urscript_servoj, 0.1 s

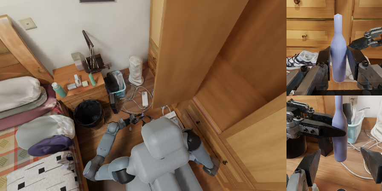R joints -100 68 11 123 6 -2 7, 379 -82 345, 92 33 -23, 34 -94 -1, 63. L joints 42 -49 17 -93 -35 -3 46, 401 -74 372, 9 -98 -17, -100 -9 -1, 24. Camera -100 143 1632, 47 -21 -86, -40 -92 0
servoj([-1.7458, 1.1815, 0.1950, 2.1415, 0.1123, -0.0332, 0.1203]) # right
rq_move(97) # right
servoj([0.7265, -0.8613, 0.3040, -1.6314, -0.6128, -0.0608, 0.8002]) # left
rq_move(195) # left

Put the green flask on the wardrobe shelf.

servoj([-1.6838, 1.2050, 0.1812, 2.1122, 0.1150, -0.0618, 0.1143]) # right
rq_move(105) # right
rq_move(255) # left
